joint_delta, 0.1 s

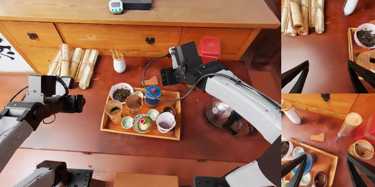R joints 29 97 80 -34 9 8, 411 -111 190, 63 18 -76, 30 -95 3, 88. L joints -2 58 45 -40 0 0, 279 302 156, 60 -2 -80, -3 -100 0, 88. Camera -17 -1 709, 53 4 -85, 5 -100 -1

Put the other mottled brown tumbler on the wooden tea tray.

R470483468531558550499 L500500500500500500501
